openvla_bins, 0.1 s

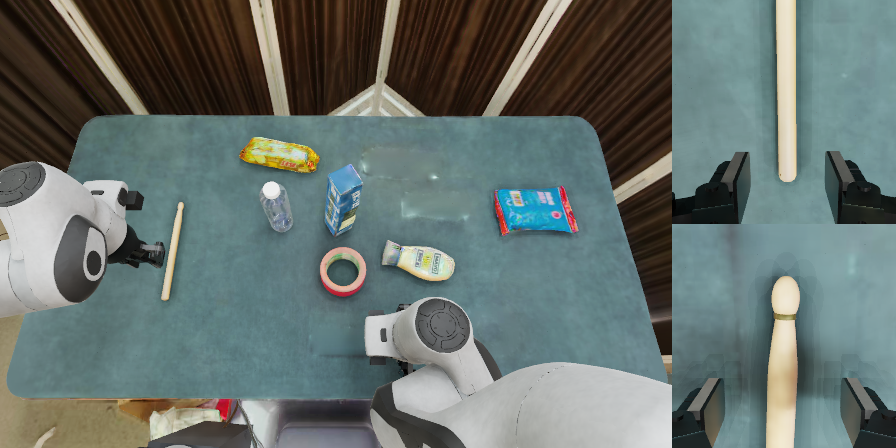R 136 250 783, 0 37 93, 1 -93 37, 58. L -380 74 745, 0 37 93, 100 0 0, 38. Camera 847, 1 -37 -93

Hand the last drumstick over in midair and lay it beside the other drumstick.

128 128 128 128 129 128 173 128 128 128 128 128 128 115
